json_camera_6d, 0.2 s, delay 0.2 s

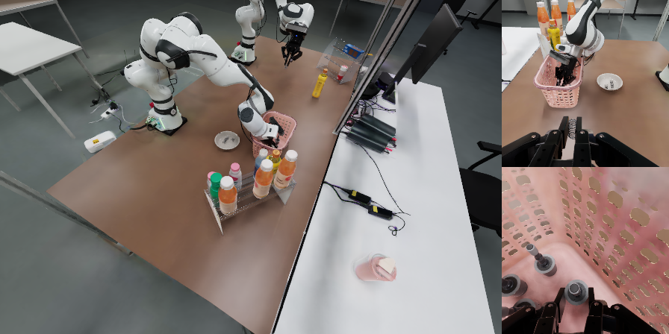R 141 -120 1127, 44 32 84, 43 74 -51, 32. L 216 -620 1126, -37 93 -1, -92 -36 17, 13. Camera 876, 7 -59 -81
{"right": {"position": [0.141, -0.120, 1.127], "rotation": [0.784, -0.589, -0.194, 0.433, 0.744, -0.510], "gripper": 0.032}, "left": {"position": [0.216, -0.620, 1.126], "rotation": [-0.150, -0.071, -0.986, -0.918, -0.361, 0.166], "gripper": 0.013}}

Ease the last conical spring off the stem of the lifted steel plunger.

{"right": {"position": [0.153, -0.117, 1.131], "rotation": [0.774, -0.596, -0.216, 0.434, 0.747, -0.504], "gripper": 0.000}, "left": {"position": [0.216, -0.620, 1.126], "rotation": [-0.150, -0.072, -0.986, -0.917, -0.362, 0.167], "gripper": 0.000}}
